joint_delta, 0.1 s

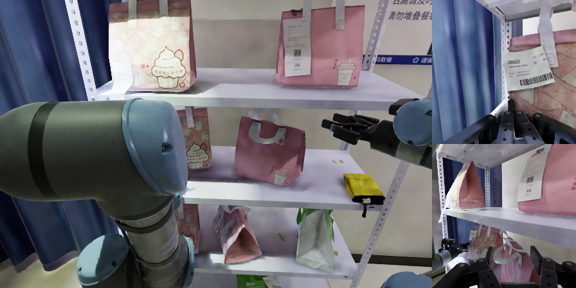R joints -64 -49 -121 -190 -115 180, 325 -196 706, 63 77 1, 77 -63 0, 61. L joints -75 -71 -144 -145 -105 180, 441 384 497, 87 50 0, 50 -87 0, 0. Camera -349 10 966, 87 14 -47, 16 -99 0

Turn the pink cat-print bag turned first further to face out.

R467482476542466500504 L506465521514484500499
